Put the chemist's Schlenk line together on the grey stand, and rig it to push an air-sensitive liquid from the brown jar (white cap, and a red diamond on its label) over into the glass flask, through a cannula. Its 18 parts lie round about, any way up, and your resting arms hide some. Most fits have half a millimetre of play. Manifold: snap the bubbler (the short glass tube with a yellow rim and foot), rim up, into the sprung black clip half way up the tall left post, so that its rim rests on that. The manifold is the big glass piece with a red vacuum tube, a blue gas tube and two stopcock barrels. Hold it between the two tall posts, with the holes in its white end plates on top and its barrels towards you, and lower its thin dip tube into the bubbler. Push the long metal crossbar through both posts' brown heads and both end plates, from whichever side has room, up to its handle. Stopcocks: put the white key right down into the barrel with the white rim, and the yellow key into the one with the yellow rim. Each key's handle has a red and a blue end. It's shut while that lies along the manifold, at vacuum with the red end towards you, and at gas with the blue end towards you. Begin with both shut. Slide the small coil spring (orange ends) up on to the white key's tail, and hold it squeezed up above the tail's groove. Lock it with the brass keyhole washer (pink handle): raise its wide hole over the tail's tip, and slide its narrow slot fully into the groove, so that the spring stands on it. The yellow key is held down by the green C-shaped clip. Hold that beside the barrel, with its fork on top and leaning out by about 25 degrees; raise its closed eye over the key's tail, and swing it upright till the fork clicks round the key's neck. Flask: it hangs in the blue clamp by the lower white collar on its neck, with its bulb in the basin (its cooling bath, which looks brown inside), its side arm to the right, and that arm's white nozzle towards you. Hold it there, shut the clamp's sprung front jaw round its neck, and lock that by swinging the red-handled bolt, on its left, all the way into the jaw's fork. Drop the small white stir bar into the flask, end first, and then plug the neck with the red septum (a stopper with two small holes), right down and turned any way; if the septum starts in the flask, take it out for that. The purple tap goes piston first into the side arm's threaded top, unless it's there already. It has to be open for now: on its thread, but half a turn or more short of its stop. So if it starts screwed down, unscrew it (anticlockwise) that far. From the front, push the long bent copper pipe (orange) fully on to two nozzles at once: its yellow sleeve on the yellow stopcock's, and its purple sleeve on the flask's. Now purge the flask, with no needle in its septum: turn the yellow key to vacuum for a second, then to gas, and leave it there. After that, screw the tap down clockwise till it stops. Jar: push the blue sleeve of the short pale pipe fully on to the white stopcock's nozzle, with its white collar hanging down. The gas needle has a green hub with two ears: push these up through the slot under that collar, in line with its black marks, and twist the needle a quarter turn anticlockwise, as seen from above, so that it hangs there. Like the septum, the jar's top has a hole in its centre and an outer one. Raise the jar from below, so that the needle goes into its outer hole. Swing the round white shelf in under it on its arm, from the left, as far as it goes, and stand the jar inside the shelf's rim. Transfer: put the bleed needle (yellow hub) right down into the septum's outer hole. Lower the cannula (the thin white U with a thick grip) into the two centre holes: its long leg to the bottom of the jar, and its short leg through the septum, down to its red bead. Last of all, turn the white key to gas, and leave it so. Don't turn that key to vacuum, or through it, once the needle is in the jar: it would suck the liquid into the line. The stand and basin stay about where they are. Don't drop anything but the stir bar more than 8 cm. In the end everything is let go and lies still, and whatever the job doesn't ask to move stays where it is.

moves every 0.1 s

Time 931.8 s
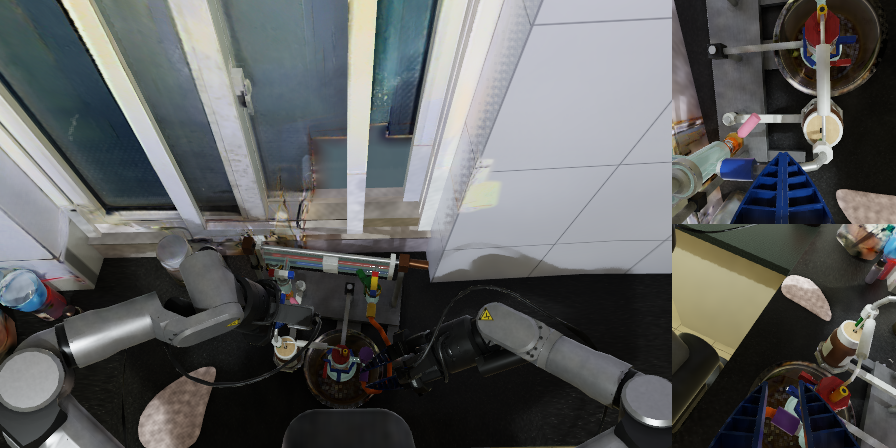C563 R509776305417552480463475589025e608706276 L468767333528595514487518402000e395687288

L497500504
L498500502501500499500
L498500502502500499500
L498501503
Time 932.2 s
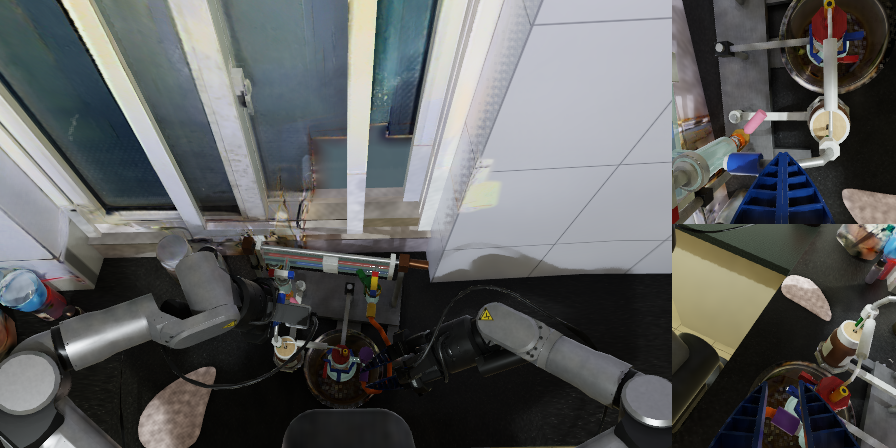C563 R509776305417552480463475589025e608706276 L467767334529594516487520403000e394687287

L498501503501500500500
L497501503502500500500
L497500503
L497500502501500500500
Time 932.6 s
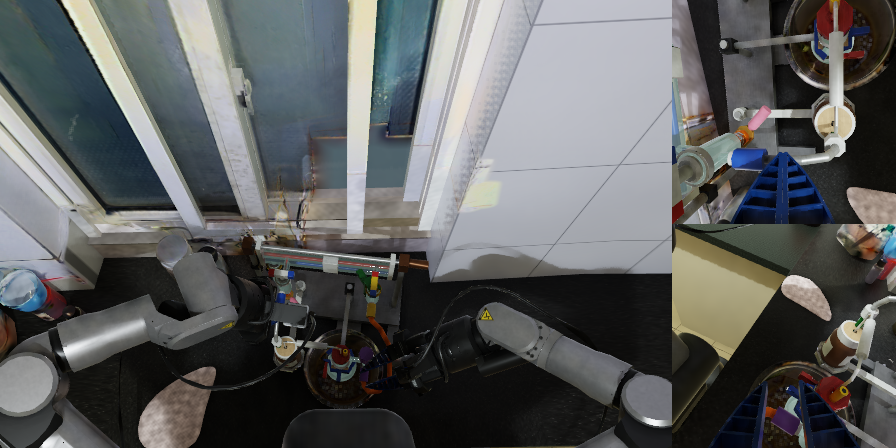C563 R509776305417552480463475589025e608706276 L466767336529594518487523403000e393687287

L497500503502500500500
L498501503
L498501502501500499500
hold
